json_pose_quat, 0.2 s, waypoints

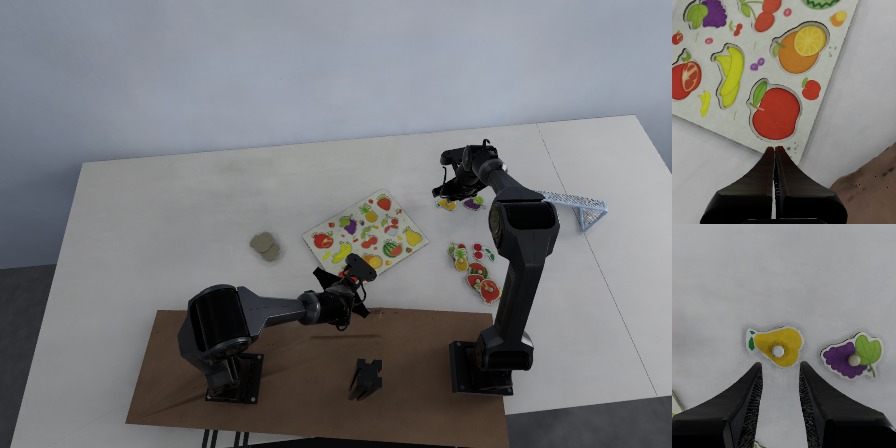R 446 -310 58, 15 1 -99, 17 -99 2, 26. L 197 22 46, 46 -6 -89, -63 -73 -28, 0. Camera -98 40 976, 46 -1 -89, -3 -100 -1
{"right": {"position": [0.446, -0.310, 0.058], "rotation": [0.002, 0.993, 0.086, 0.076], "gripper": 0.026}, "left": {"position": [0.197, 0.022, 0.046], "rotation": [0.060, -0.901, 0.363, -0.230], "gripper": 0.000}}

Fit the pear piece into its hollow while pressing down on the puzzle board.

{"right": {"position": [0.446, -0.307, 0.049], "rotation": [-0.003, 0.994, 0.089, 0.069]}, "left": {"position": [0.197, 0.016, 0.037], "rotation": [0.060, -0.899, 0.365, -0.233]}}
